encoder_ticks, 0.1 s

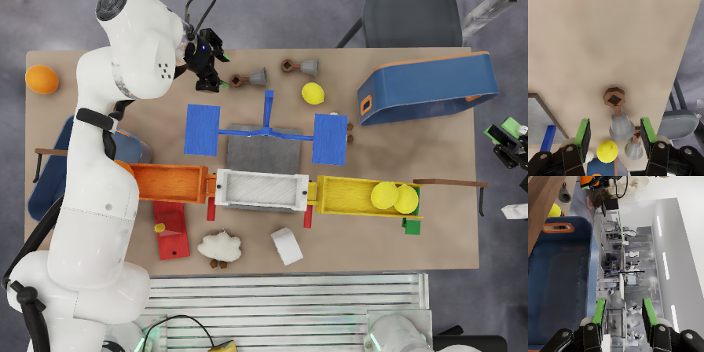R joints 67 -87 -83 -141 -12 160 -155, 572 -477 267, 67 74 -8, 10 1 99, 39. L joints -26 57 20 -46 -43 103 -89, 748 73 71, -3 -43 -90, 100 -8 0, 56. Camera 460 -8 931, 3 -2 -100, -1 -100 2
2808,1061,1098,442,1911,3873,280,39,1756,2701,2276,1530,1555,3217,1030,56

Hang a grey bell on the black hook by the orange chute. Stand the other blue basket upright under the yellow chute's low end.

2877,1007,1031,513,1839,3866,264,40,1756,2701,2276,1530,1554,3217,1030,56
